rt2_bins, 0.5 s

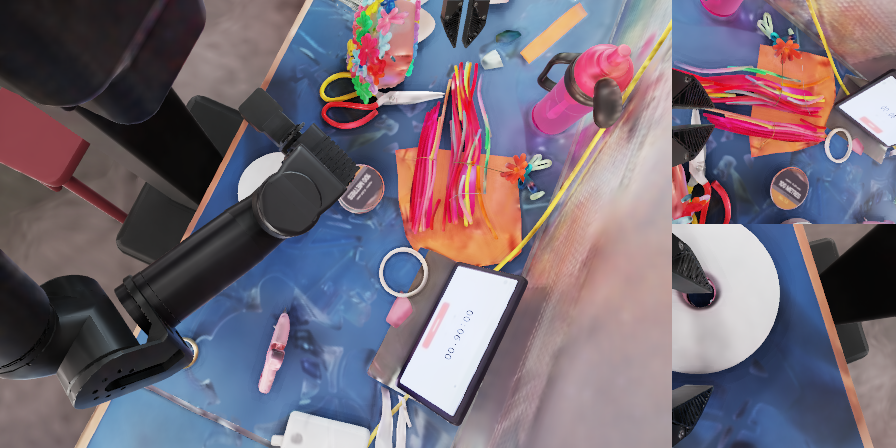R 125 17 31, -27 9 -96, 31 95 0, 82. L 294 291 185, 24 -51 -82, -90 -43 0, 14. Camera 296 -177 875, -8 16 -98, 91 42 0

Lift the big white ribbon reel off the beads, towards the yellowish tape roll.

0 130 127 126 125 113 128 51 128 128 128 128 128 128 218
